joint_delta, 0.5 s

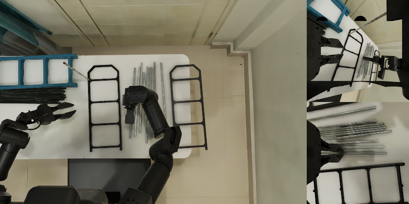R joints -45 -29 53 -58 61 -61 66, 438 -186 15, 1 0 -100, 7 100 0, 8. L joints 1 40 -14 -117 1 39 -55, 397 123 130, 27 -65 -71, -92 -38 0, 26. Camera 319 -307 1434, 9 0 -100, -1 -100 0

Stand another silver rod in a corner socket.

R569395427213473565560492 L500500500500500500500501
